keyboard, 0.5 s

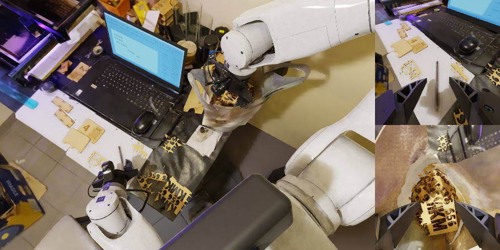R 136 616 310, 0 100 -1, -59 0 81, 75. L -251 784 108, -19 76 61, 95 0 30, 61. Camera 848, 0 95 32, 100 0 0

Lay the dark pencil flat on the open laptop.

R> a1 z15 L> x2
